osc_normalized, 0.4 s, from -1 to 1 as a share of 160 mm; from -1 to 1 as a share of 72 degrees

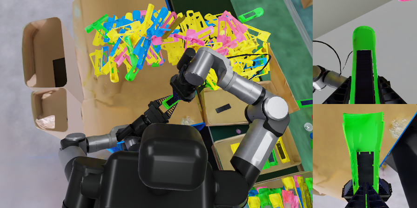R 368 -59 289, 1 17 -99, -74 -67 -12, 4. L 362 -50 266, 58 -70 42, 73 67 11, 41. Camera 12 13 1231, 32 1 -95, 6 -100 1

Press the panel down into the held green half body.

[0.001, -0.001, 0.004, 0.000, 0.000, 0.000, 0.14, 0.000, 0.000, 0.000, 0.000, 0.000, 0.000, 0.41]
